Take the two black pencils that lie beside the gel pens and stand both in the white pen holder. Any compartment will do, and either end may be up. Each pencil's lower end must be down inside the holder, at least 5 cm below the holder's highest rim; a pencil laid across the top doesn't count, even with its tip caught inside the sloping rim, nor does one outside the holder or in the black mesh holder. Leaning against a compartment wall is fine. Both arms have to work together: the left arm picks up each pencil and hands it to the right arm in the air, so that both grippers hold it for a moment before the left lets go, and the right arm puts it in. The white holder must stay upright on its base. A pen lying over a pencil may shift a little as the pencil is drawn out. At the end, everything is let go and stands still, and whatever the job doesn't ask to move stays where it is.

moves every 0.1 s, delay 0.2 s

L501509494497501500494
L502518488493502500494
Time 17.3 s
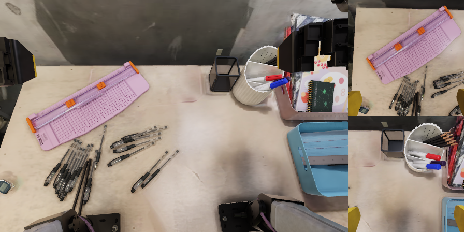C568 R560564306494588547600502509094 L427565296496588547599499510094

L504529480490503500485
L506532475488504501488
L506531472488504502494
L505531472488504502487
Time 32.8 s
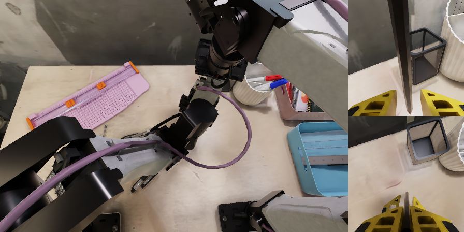C568 R525591320513589544597499475006 L526613320539528587591503458023

R501498499
R501498499 L491501495495498500500
R501498499 L483502490491498501500
R505495500 L471504481485497503500
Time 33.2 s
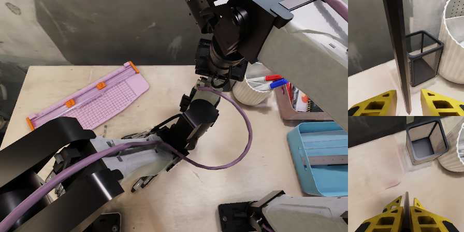C568 R525591320513589544597498475006 L526612319540528587591502458023

R509492501502501501495 L463509475480496504500
R510490501 L464514476480496505500
R514483502504499503495 L460522475477495507500
R517477503506498504495 L456529473475495509500
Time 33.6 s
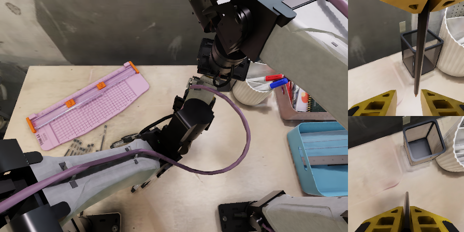C568 R528591321514589543596498473006 L520607313539536585591497459023

R517475502506497504495 L458530473475495510500
R516475503506496505495 L457527472475495509500
R514476504506495505495 L456527469474495509500
R512477505506495505495 L458526470476496509500
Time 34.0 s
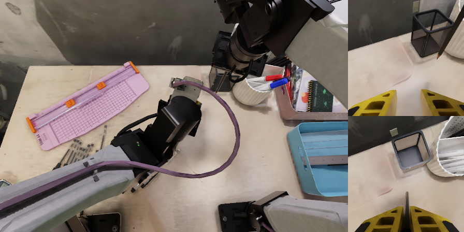C568 R535586322514587547596500471006 L510609307534552578593494463023

R512473506508495505495 L456525468475496509500
R513469507509495506495 L455526466474496509500
R511470507509495506495 L457524468475496509500
R512469507509495506495 L457521466475496509500
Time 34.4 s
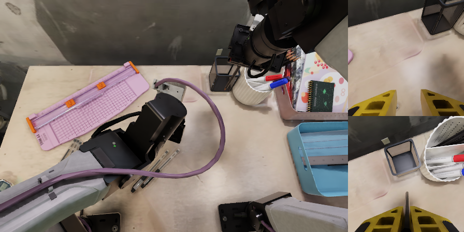C568 R542582323513586549596503471006 L498611300529567569594492468023

R512469507509494506495 L457519464474496508500
R510471507509494506495 L461514467476496507500
R511470507509494506495 L462510467477496507500
R511469507510493506495 L461509465476496507500
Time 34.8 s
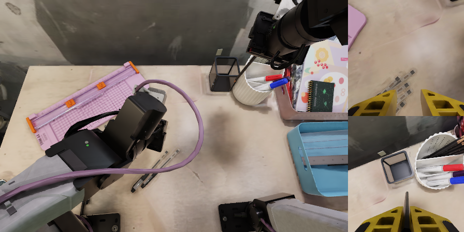C568 R550576325510584553595507470006 L486615292522581555596491473023

R510470507509494505495 L463509467477496507500
R511472507509494505495 L462510464477497507500
R510473508509493505495 L462511461476498507500
R509476507508493505495 L465510462478498506500
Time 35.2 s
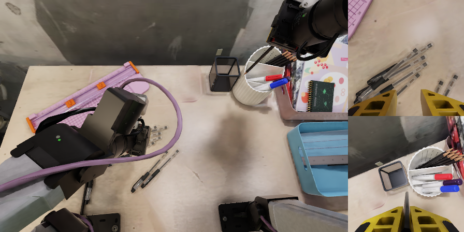C568 R556571327507582557595512471006 L476616285516590540598491481023

R510479508508494504495 L465510461477498506500
R509481510507493504495 L465511459476499506500
R508484511507493504495 L467510460477499505500
R509486513506494504495 L468512457477499505500
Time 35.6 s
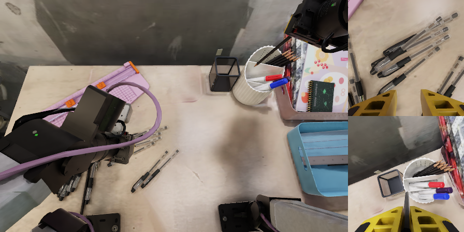C568 R563567328505580560595515472006 L466619277511596524599492487023

R508491514505493504495 L469515454476499505500
R508492515505493504495 L469517453476499505500
R508494514505494504495 L470521448475499505500
R507493515506494504495 L471522446474499505500
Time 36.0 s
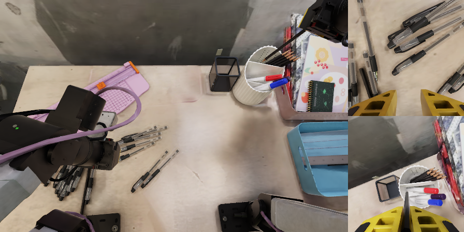C568 R568565329503579562594518472006 L458622271508599512599493491023

R507492516506494504495 L472523445473499505500
R507492517506494503495 L473522447474499504500
R506492516506494503495 L475520450475500504500
R504492515506494503495 L479516454478500504500
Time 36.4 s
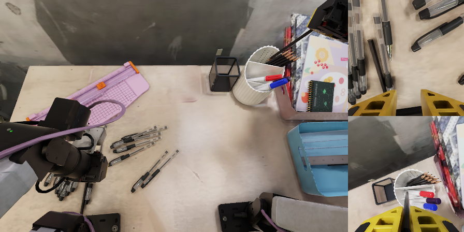C568 R573566331501579561594521472006 L449628261504600495600496496023

R502491514506494502495 L482512459480501504500
R500490513506494502495 L485508463482501503500
R499491512506494502495 L487506466483500503500
R499491511506495502495 L489505469485501503500
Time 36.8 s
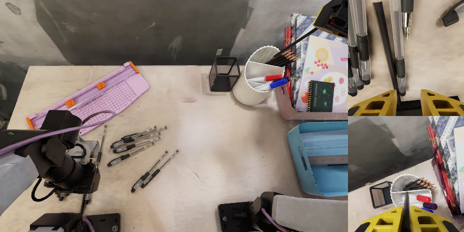C568 R577567333499579562594522473006 L444634253503598481600497499023

R499491511506495502495 L490504470486501502500
R498491511506495502495 L491503472486500502500
R498491511506495502495 L492503473487500502500
R498491511506495501495 L493502474487500502500
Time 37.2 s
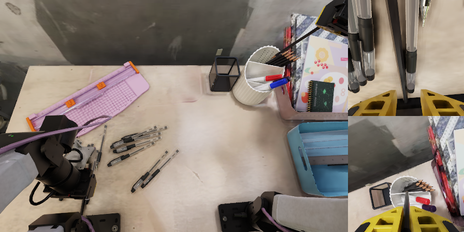C568 R578567334498578562594523474006 L441636249501597475600499499023

R498491511505496501495 L493502474487500502500
R497491511505496501495 L495500476488500501500
R497491510505496501495 L497499478489500501500
R496492508505496501495 L498498480490500500500
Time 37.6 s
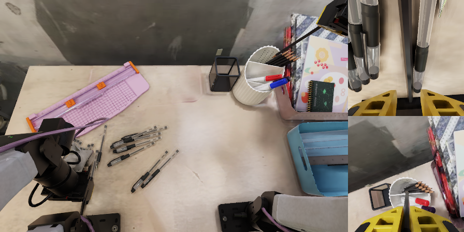C568 R579567335497578562594523475006 L439637247500596472600500500023

R496492508505496501495 L499498480490500500500
R496492508505496502495 L499498480490500500500
R497492507504496501495 L499498479490500501500
R498494505503497501495 L499497481491500500500
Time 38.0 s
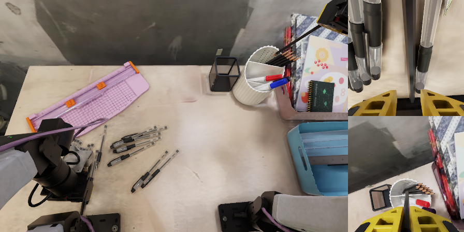C568 R579567335497578563594524476006 L439638247500596471600500499023

R498497503 L500496484492500500500
L500497489494500500500
L501498493497500500500
L501499497
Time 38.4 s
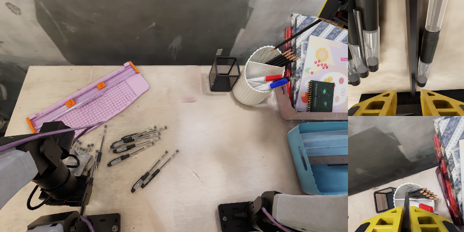C568 R578565337494575566594526480006 L438637243500594465600500499023

hold
hold
hold
hold
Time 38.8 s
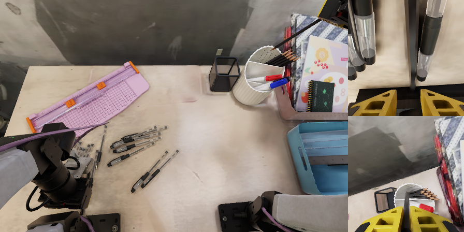C568 R578565337494575566594526480006 L439637241500593463600500499023

hold
hold
hold
hold
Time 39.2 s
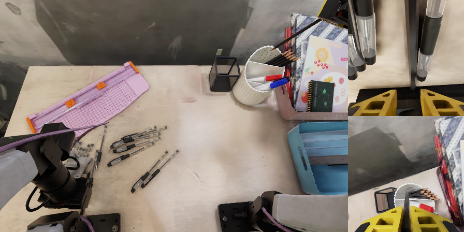C568 R578565337494575566594526480006 L439637241500593463600500499023

R500505501 L503502496499498500500
R499508502 L505504492498496500500
R499515504497500500495 L505507490498497500500
R498520506496500501495 L504509492
R498523508495500501495 L502511496
R497525508495500501495 L502513500
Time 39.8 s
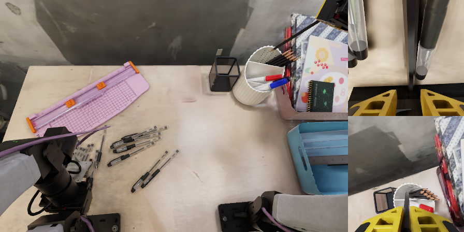C568 R578567338493576565594526479006 L439638237500591460600501501023

R496525508495499501495 L501513504503499500494
R495525507496499500495 L501512503502499499494
R495526507496500500495 L501508502501499499488
R495527507496500500495 L501505503501499499491
